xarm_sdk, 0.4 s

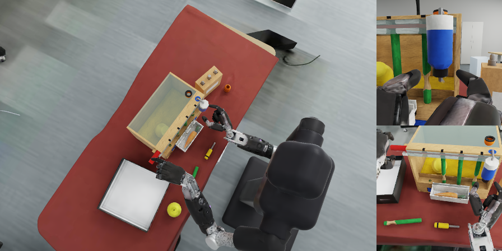R 400 -180 139, 98 -5 17, -5 -100 0, 49, tips 19 1 142, 22 75 147, 4 36 87, -12 31 84, -31 30 83. L 496 131 236, 85 -17 -50, 49 -10 87, 45, tips 13 8 141, 13 78 147, 15 37 84, 30 31 80, 47 27 75. Camera 324 192 1409, 10 -21 -97, -91 -42 0
right.set_servo_cartesian([400.2, -180.3, 138.6, 0.0, -80.0, 177.0])
right.set_gripper_position(407)
right.move_thumb(19.5, 1.3, 141.7)
right.move_index(22.1, 75.0, 146.6)
right.move_middle(4.2, 36.0, 87.4)
right.move_ring(-12.2, 30.9, 84.3)
right.move_little(-30.7, 30.2, 82.5)
left.set_servo_cartesian([495.6, 131.0, 235.8, 119.8, 0.0, 78.8])
left.set_gripper_position(373)
left.move_thumb(13.2, 7.6, 140.9)
left.move_index(12.9, 77.5, 146.9)
left.move_middle(14.5, 37.0, 84.0)
left.move_ring(29.7, 30.7, 79.9)
left.move_little(46.6, 26.9, 74.9)

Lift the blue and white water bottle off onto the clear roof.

right.set_servo_cartesian([413.0, -182.3, 140.4, -0.4, -80.2, 177.3])
right.set_gripper_position(385)
left.set_servo_cartesian([495.4, 131.0, 235.7, 120.0, 0.1, 78.9])
left.set_gripper_position(355)
